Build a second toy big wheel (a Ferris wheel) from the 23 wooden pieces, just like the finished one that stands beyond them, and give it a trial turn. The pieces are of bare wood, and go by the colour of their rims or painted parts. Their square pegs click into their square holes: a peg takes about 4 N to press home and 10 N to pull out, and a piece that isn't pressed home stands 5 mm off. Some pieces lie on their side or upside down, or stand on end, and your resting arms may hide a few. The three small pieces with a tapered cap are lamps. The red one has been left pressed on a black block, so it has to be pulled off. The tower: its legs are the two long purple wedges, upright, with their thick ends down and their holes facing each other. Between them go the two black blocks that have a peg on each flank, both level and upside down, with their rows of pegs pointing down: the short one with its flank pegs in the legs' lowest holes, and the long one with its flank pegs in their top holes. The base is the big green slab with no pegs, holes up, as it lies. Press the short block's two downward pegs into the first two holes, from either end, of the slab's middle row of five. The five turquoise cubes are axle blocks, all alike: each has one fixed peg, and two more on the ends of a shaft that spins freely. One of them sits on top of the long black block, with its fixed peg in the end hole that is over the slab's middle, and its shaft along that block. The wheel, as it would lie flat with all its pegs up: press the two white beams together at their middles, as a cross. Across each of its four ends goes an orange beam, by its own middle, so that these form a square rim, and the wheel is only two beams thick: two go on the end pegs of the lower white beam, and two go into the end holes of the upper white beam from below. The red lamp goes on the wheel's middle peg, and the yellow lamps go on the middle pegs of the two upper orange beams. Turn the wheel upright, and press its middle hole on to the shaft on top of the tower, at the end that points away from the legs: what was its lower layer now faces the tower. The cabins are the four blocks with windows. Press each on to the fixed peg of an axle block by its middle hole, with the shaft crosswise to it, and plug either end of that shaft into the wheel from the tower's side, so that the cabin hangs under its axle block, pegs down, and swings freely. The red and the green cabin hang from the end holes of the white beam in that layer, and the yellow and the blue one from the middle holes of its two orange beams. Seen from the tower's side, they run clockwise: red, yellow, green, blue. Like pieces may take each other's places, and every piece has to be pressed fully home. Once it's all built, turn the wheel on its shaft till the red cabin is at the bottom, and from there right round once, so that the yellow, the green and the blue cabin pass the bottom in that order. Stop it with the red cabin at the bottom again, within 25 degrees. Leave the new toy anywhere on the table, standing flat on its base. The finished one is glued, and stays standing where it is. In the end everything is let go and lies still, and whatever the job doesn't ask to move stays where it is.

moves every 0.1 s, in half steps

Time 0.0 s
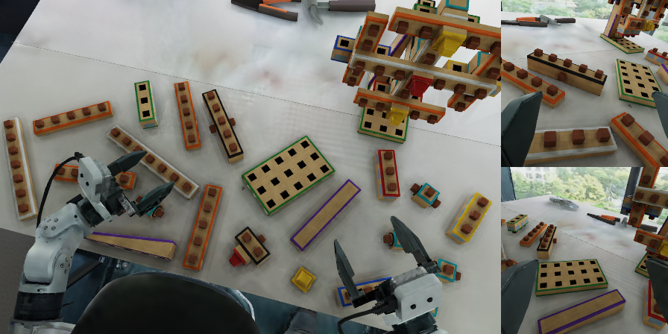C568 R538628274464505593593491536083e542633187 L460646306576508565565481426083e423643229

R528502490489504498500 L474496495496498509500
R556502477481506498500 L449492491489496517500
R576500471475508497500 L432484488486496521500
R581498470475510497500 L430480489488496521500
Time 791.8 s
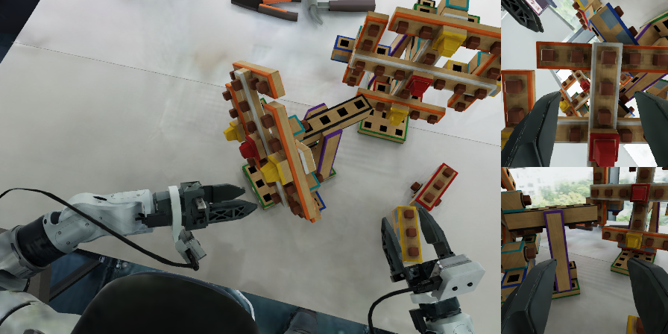C568 R555633281476497597597504524055e562614196 L499633286595526519468571563055e415623257

R545514508474514493500 L491424496497508503500
R547512508476516493500 L490422494495508503500
R547512508476516493500 L491424496493508504500
R545512508476514493500 L490428500493506504500
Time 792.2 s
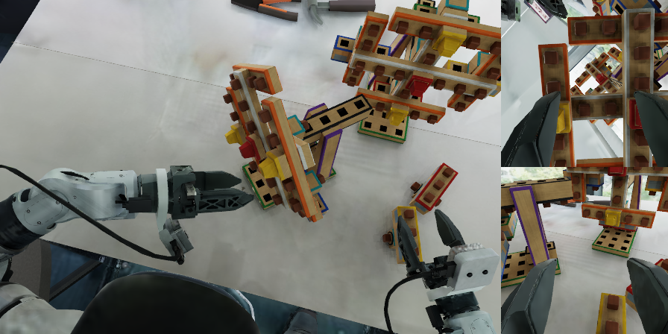C568 R562636282484513598599503516055e564607197 L497619285595529514469570564055e414613261

R532506507485510495500 L492454502492504502500
R530504506487508497500 L492462502494502501500
R530504504489510496500 L493464504495502503500
R530506504489508494500 L493462504
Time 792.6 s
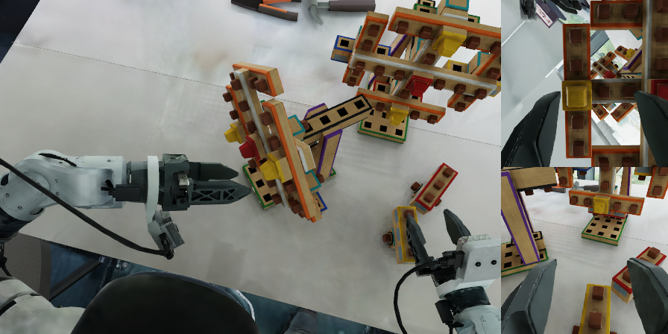C568 R566637282488522597599503512055e564603199 L497612285594531510470570564055e414608262

R526504505491508496500 L493470504494502501500
R523502503491506496500 L493478506
R521500503493506495500 L493480506
R521500503495506497500 L495482505496500501500
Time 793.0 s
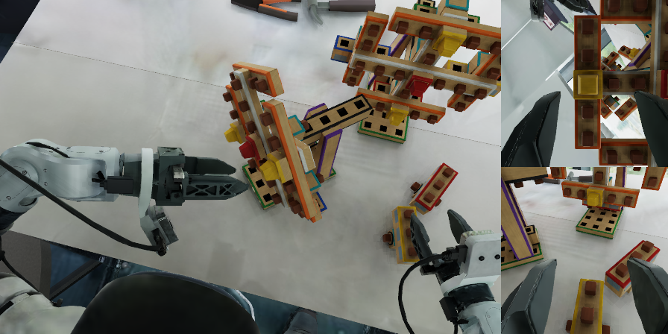C568 R567638283490527596600502510055e565601200 L496608284594532508470571564055e415606263

R519500504495506497500 L495480505
R519500504495506495500 L495478507
R517498502495504495500 L495484507
R515498501 L495488507
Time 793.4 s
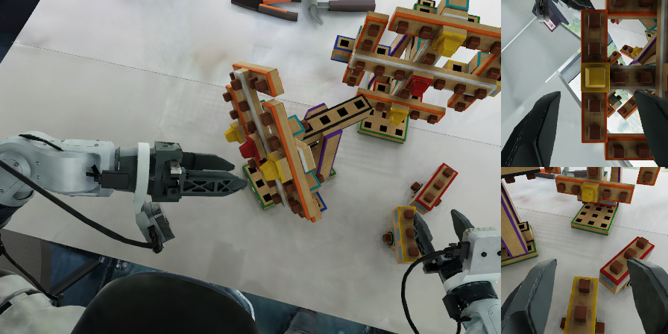C568 R569639283492530595600502508055e565600201 L496606284594533507470571564055e415604264

R513496501 L497494507
R511496502 L497494507
R509496502 L497494507
R509496502 L497494507
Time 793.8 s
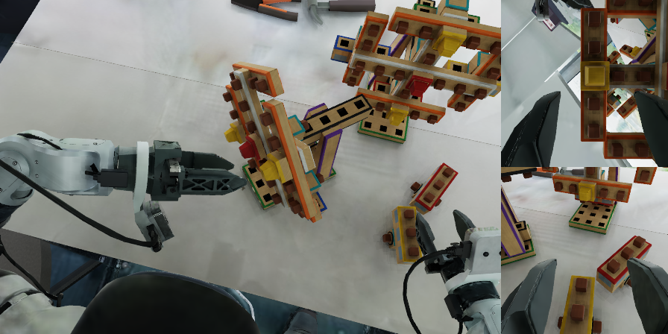C568 R570639283493531595600501507055e565600201 L495605285594533508470571563055e415604264

R507496503 L499496504
R504498501
hold
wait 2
L520506506498502502500
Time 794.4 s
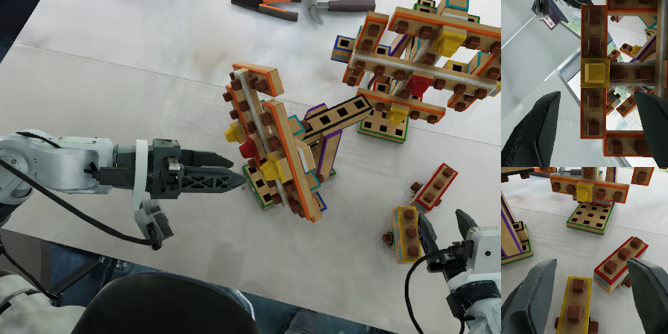C568 R571638283494531595600500507055e565600201 L495605285594532508470572563055e415604264

L537510510498504502500
L535512511
L527518512499500504500
L527514510
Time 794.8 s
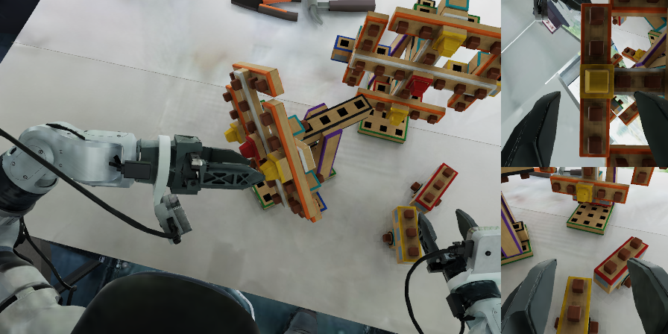C568 R571638283494531595600500507055e565600201 L501606286594534505471572563055e420606270

L528510506
L520508506
L515508505
L515506503
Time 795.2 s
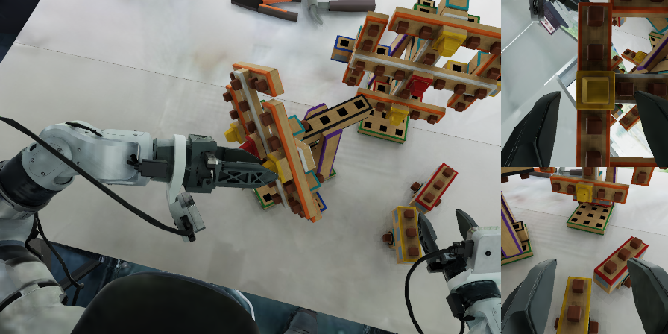C568 R571638283494531595600500507055e565600201 L505608287594534505470572563055e423608272

L517506502
L519504502
L519504502
L513502501
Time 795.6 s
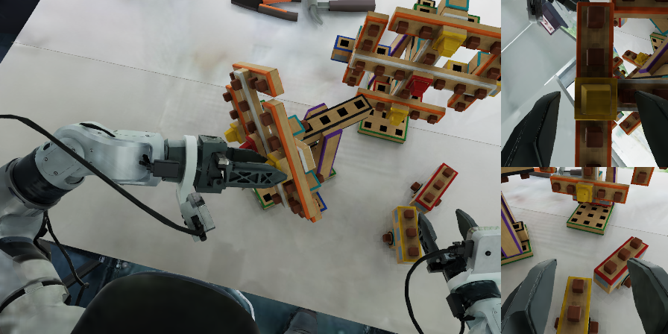C568 R571638283494531595600500507055e565600201 L508609288594534505470572563055e425609274

L506500501
L504498499
L503498497502502500460
L503498497502502500460
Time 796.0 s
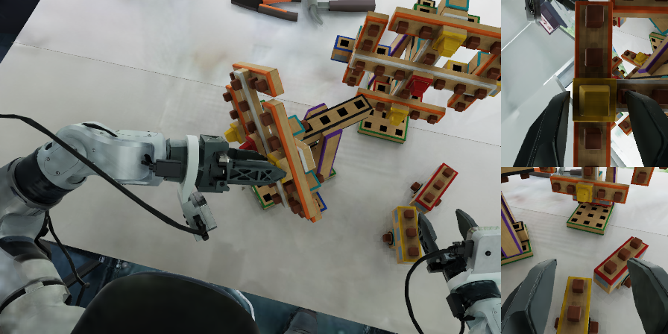C568 R571638283494531595600500507055e565600201 L508609288594534506470572562041e425609274

L503498497502502500460
L502502502500500502470
L500502500500500500470
L500500500500500500470
